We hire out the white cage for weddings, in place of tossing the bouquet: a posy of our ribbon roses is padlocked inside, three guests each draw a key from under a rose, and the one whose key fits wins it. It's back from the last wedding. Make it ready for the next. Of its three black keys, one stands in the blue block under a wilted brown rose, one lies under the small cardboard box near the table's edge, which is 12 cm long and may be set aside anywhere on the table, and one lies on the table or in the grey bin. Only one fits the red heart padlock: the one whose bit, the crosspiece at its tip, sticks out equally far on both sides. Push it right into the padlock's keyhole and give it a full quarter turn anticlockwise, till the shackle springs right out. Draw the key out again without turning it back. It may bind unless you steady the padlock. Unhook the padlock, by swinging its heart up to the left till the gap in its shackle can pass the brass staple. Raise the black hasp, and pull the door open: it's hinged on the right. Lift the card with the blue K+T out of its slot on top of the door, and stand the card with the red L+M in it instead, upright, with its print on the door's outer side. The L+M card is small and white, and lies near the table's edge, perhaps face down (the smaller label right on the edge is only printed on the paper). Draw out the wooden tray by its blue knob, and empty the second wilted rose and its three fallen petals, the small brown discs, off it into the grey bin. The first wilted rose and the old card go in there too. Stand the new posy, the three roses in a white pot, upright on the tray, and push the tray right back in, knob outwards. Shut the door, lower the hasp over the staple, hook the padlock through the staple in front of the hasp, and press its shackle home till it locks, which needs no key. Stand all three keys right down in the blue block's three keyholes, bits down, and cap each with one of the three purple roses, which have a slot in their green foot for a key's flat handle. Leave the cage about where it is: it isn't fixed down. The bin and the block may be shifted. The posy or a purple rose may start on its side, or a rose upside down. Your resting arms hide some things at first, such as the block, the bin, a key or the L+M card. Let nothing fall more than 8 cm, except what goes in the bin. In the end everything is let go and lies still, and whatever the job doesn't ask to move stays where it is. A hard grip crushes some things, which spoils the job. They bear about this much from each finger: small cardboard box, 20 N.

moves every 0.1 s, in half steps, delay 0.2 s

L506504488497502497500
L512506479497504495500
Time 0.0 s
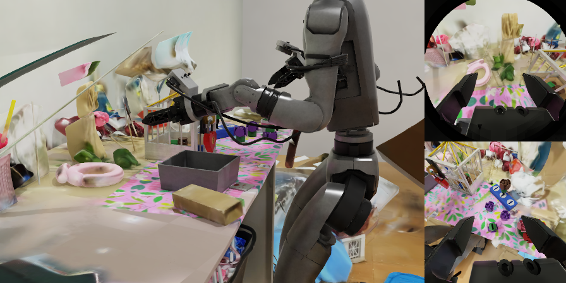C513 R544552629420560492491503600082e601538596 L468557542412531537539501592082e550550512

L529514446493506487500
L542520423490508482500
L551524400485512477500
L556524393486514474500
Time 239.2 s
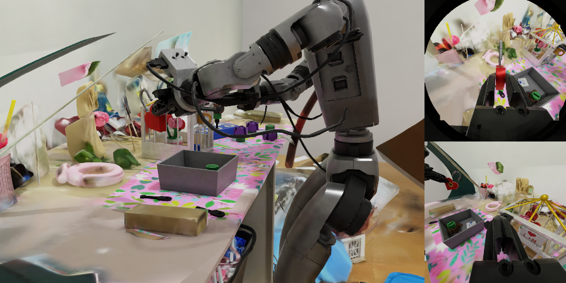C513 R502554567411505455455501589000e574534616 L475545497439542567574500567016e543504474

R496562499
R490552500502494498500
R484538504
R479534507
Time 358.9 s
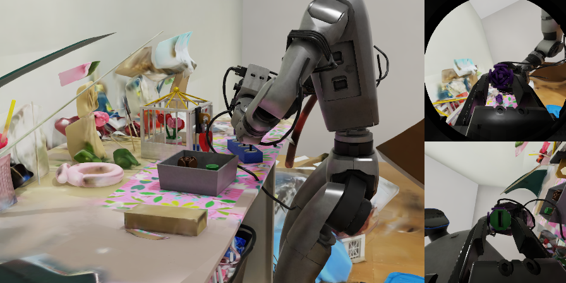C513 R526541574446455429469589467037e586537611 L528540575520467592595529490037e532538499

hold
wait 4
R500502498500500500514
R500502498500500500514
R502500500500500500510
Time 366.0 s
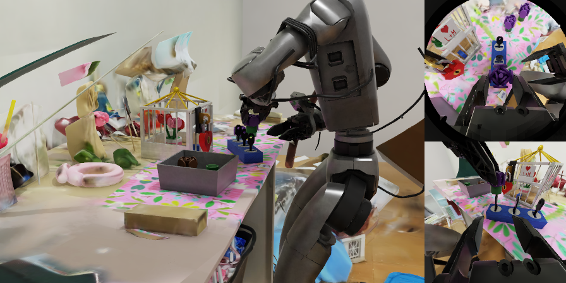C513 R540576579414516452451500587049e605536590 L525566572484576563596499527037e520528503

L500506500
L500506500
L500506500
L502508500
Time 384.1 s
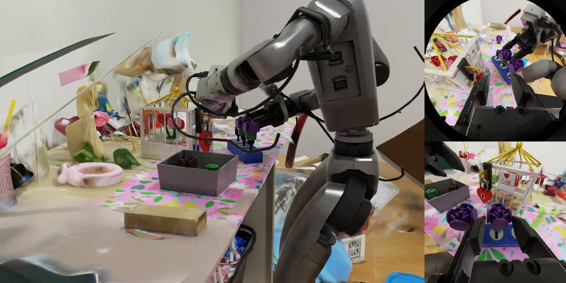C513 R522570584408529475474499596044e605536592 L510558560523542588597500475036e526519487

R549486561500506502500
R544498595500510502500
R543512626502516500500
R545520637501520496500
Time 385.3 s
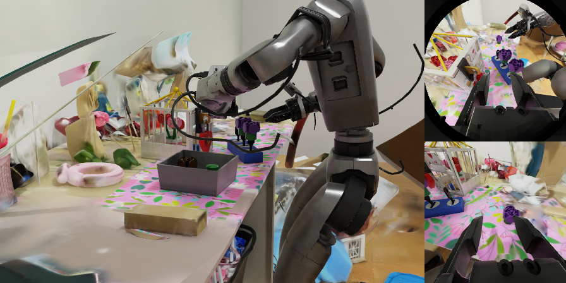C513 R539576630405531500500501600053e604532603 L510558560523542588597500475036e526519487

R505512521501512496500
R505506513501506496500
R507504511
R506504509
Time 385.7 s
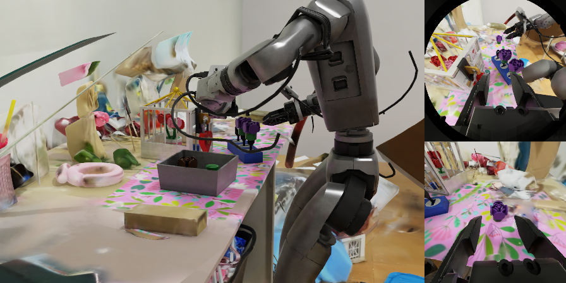C513 R539579636406533509510501600056e601534604 L510558560523542588597500475036e526519487

R506502509
R506502509
R506502507
R506502509
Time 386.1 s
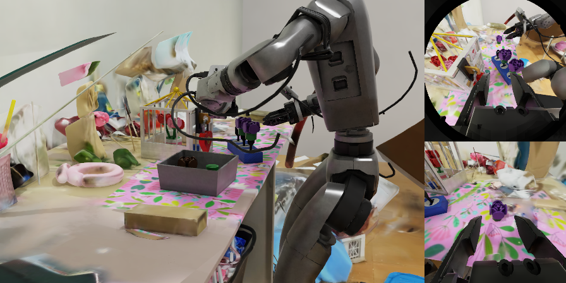C513 R539579636406533510511501599056e601535604 L510558560523542588597500475036e526519487

R506500509
R506500509
R506500509
R506500509
R506500509
R494506508
R481510508
R471520509503500495500
R465524508503498495500
R471524509
R481520508
R490514508
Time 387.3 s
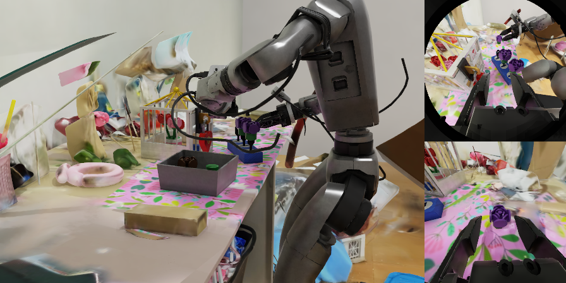C513 R533581636406533509510501600056e596537605 L510558560523542588597500475036e526519487

R492510508
R497506507502500498494
R502504508502500498494
R504502507502500498488
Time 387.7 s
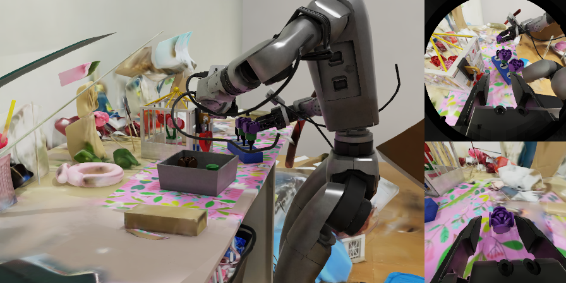C513 R530583637406534509510501600056e593538606 L510558560523542588597500475036e526519487

R504500507502500498488
R504500507502500500488
R504500507502500500488
R504500507503502497488
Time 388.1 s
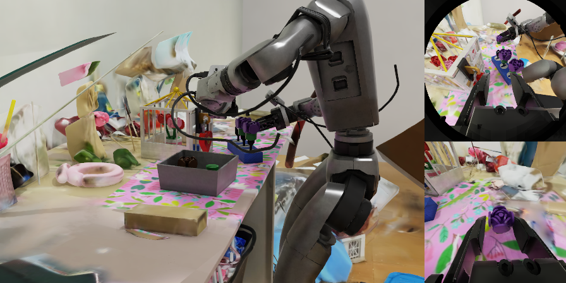C513 R530584637406534508509501600040e592538606 L510558560523542588597500475036e526519487

R502498510502502498488
R502498508502502498494
R502500508502500500494
R502498508504500499494
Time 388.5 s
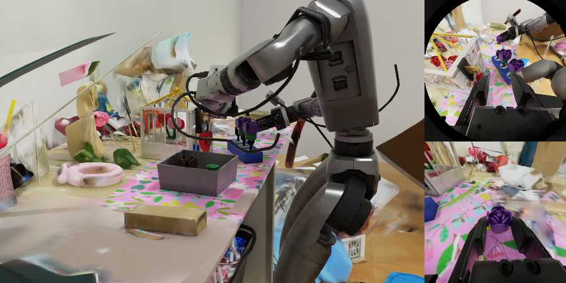C513 R530584636406534509510501600037e592538606 L510558560523542588597500475036e526519487

R504500507504502499504
R504498507
R502498508
R502498508
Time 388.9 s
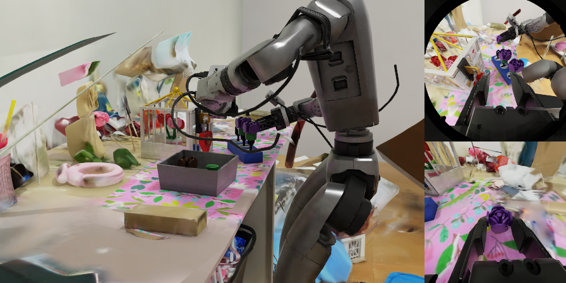C513 R530584637406534509510501600037e592538606 L510558560523542588597500475036e526519487

R504500507
R504500507
R502500508
R502500508
R502500508
R502500508
R502498508
R502498508
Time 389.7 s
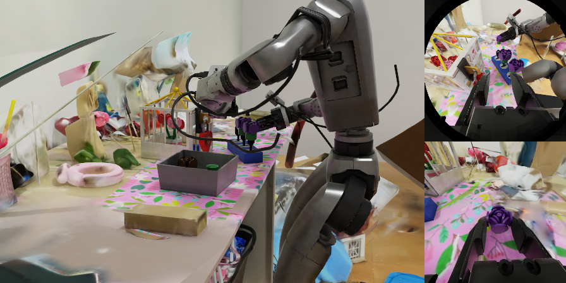C513 R530584637406534509510501599037e592538605 L510558560523542588597500475036e526519487

R501484506
R503472505
R497448495502496500500
R491432486502494500500
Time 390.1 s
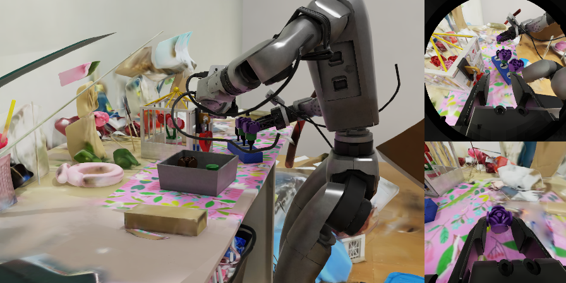C513 R530583636406534509510501599037e594537606 L510558560523542588597500475036e526519487

R474420448500486502500
R463418418500478502500
R455426391501472504500
R456436385500470502500
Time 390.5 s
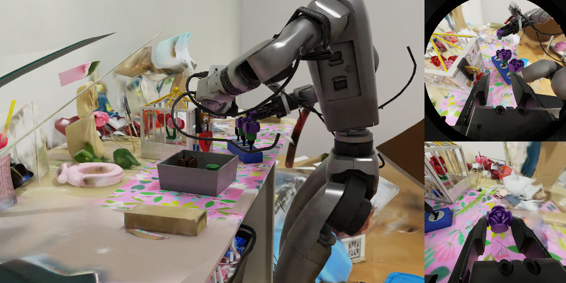C513 R528573630406535504504501600037e602532606 L510558560523542588597500475036e526519487

R460456384502472502500
R465470389504472499500
R473486406504476499500
R478494421504480499500
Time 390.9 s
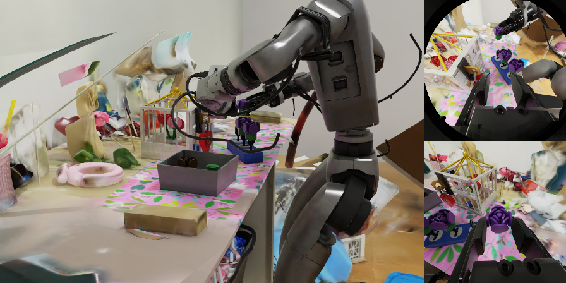C513 R521563610407533488488503599037e605529607 L510558560523542588597500475036e526519487

R487502450504486499500
R491504467504490499500
R495504487
R497502497
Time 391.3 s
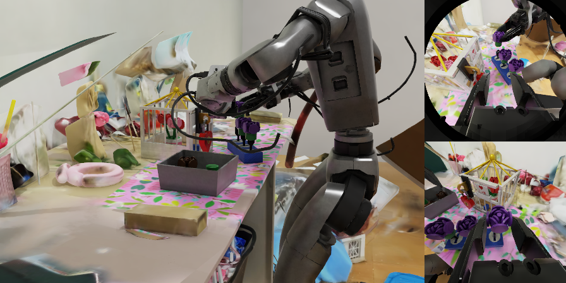C513 R518562597409534477477503597037e603531607 L510558560523542588597500475036e526519487

hold
hold
R499498504
R499498504
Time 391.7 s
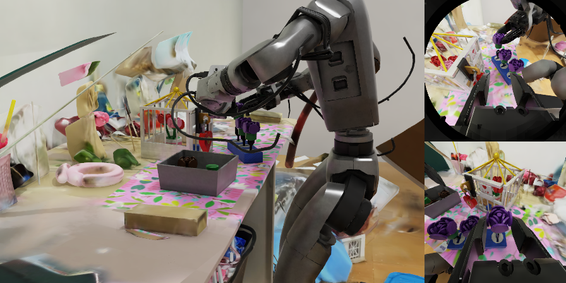C513 R517562596409534476475503597037e602532607 L510558560523542588597500475036e526519487

R499498504
hold
R499498504
hold
hold
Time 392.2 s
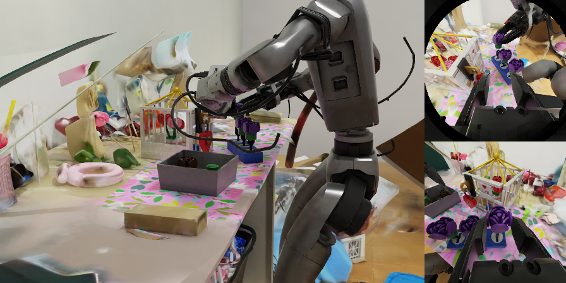C513 R517563596409534476475502597037e602532607 L510558560523542588597500475036e526519487

hold
R500506500
R500512500504500499500
R502514500
R502514498
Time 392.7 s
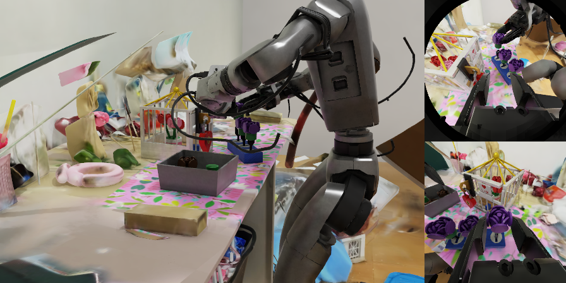C513 R517563596409534476475501597037e602532607 L510558560523542588597500475036e526519487

R500510498
R500510498
R500506498
R502504498
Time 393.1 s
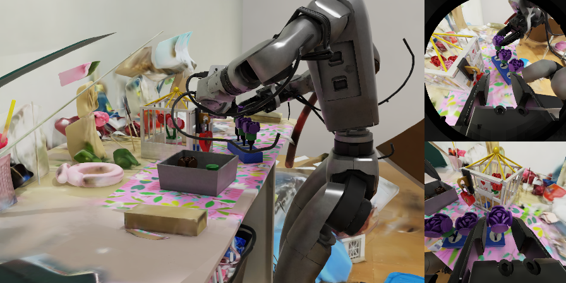C513 R517565596409535477476500597037e602532606 L510558560523542588597500475036e526519487

R502502498
hold
R502502498
R502504498
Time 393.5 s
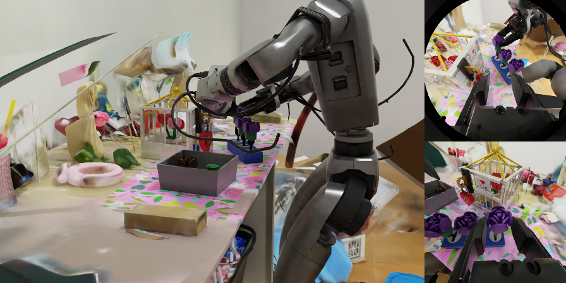C513 R517565596409535477476499597037e602533606 L510558560523542588597500475036e526519487

hold
hold
hold
hold
R501502496
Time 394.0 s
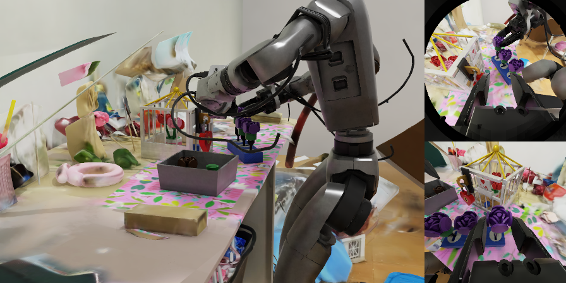C513 R517565596409535477475500597037e602533606 L510558560523542588597500475036e526519487

R501502496
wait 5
R500504502
R500504502
R500506500
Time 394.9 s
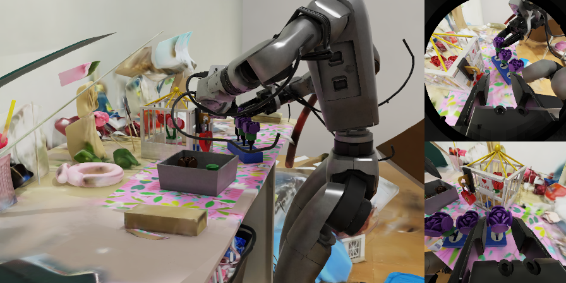C513 R517566596409535477475500597037e602533606 L510558560523542588597500475036e526519487

R500504500
R500504500
R498504500
R498506498
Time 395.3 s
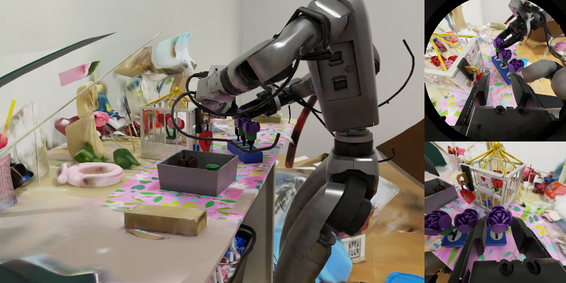C513 R518567596409535477476500597037e602533605 L510558560523542588597500475036e526519487

R498508498
R500510498
R498506500
hold
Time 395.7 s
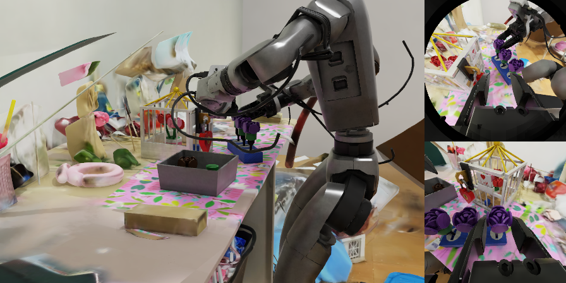C513 R518568596409535477476500597037e601533605 L510558560523542588597500475036e526519487

hold
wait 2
R500502500
R500506500500502498500
R500508500
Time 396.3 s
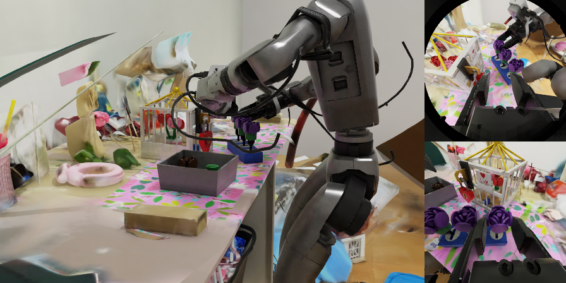C513 R518569596409535477476500597037e601534605 L510558560523542588597500475036e526519487

R498510500502504498500
R500508500
R500506500
R502504500
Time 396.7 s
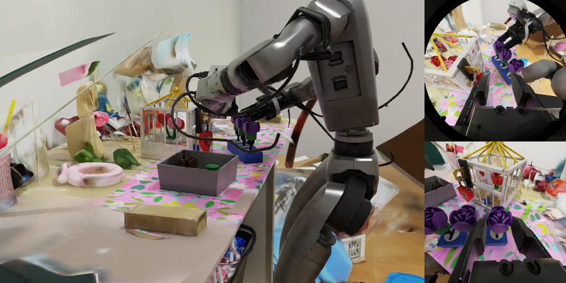C513 R517570596409535478477500597037e601534604 L510558560523542588597500475036e526519487

R502504500
R502504500
R502504500
R502504500
R502504500
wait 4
R500502500500500498514
R500502500500500498507
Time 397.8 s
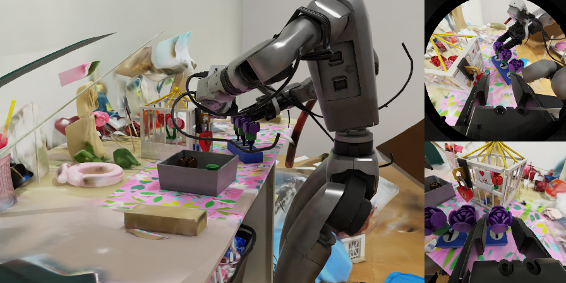C513 R517570596409535479477500597037e601534604 L510558560523542588597500475036e526519487

hold
R498494500
R498492500
R498492500
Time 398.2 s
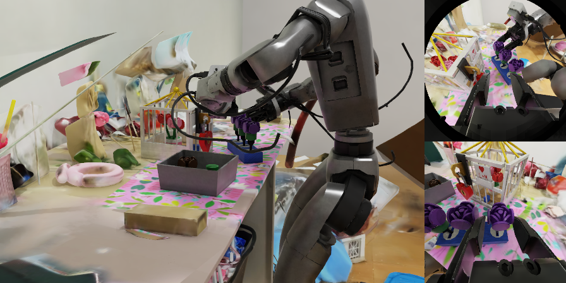C513 R518571596410538479477500597044e601534604 L510558560523542588597500475036e526519487

R498494500
R496492501
R496494501
R507488505 L498494490
R518484506 L496488480
R531472511 L491474459500500500514
R540466514 L490462447500500500514
R552466523496490517506 L489460443500500498517
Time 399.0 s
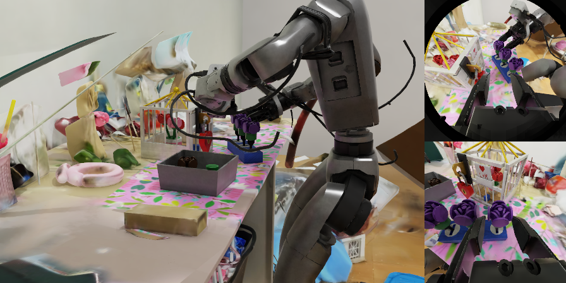C513 R520571596410538479477500597044e603533604 L509557558522543588597500475038e526518486

R558470532492480528506 L491462451502500498509
R558478540491478531511 L494472466503500497508
R554482541492480528508 L494482475
R540486532495486522507 L497492486
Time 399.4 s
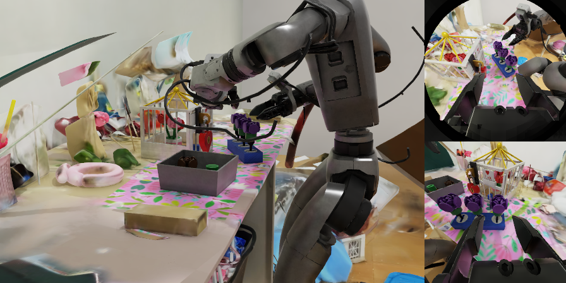C513 R530567599409530470469501595050e608528604 L508551549523543587597500475057e529512482

R528488526497492515500 L496498491
R514490517500498508500 L497500495
R505492513 L497500497
R500494510 L497500497
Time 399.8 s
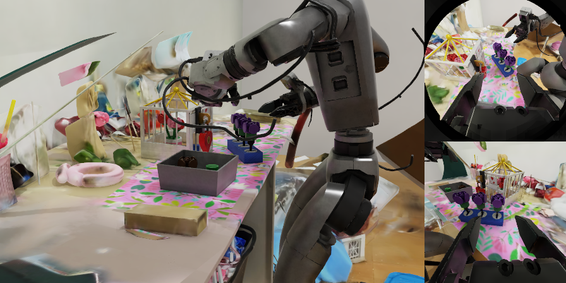C513 R536566603410520461460501592058e608528605 L507549547523542588597500474059e530510481

R500496510 L497502497
R500496510 L497500497
R500494510 L497500497
R498494509 L497502497
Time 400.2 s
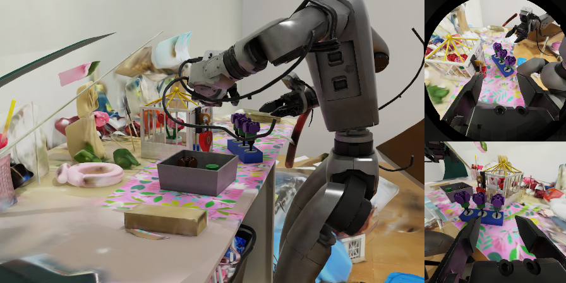C513 R537566603410519460460501591059e608528605 L507549547523542588597500474059e530510481

R498494509 L497500497
R498494509 L497500497
R500494508 L497500497
R500494508 L497502497
R500494508 L497502497
R499496506 L497502497
R499496506
R499496506
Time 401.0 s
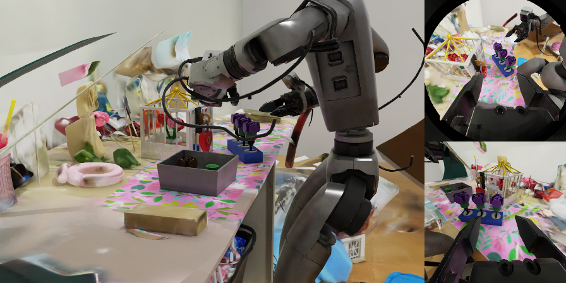C513 R537565603410519461460500592059e607528605 L507549547523542588597500475059e530510481

R499496506
R499496506
R499496506
R499496506
R499496506
R501498504
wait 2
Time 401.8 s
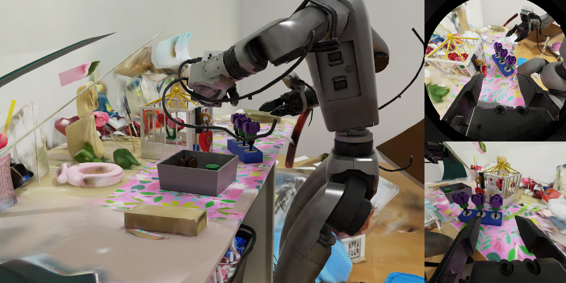C513 R537565604410518461461500592059e607528605 L507549546523542588597499475059e530510481

hold
hold
hold
hold
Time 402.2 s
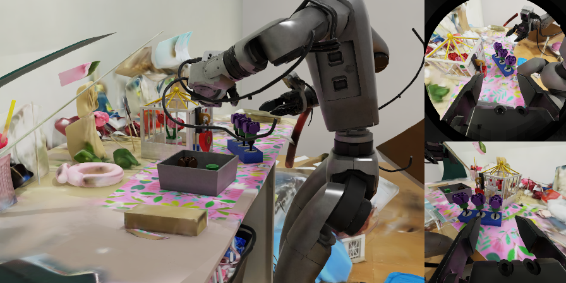C513 R537565604410518461461500592059e607528605 L507549546523542588597499475059e530510481

hold
hold
hold
hold
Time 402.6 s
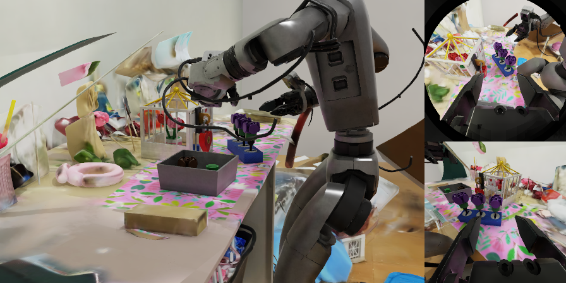C513 R537565604410518461461500592059e608528605 L507549546523542588597499475059e530510481

hold
hold
hold
hold
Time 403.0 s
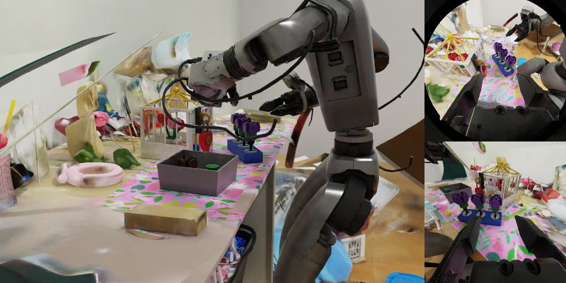C513 R537565604410518461461500592059e608528605 L507549546523542588597499475059e530510481

done
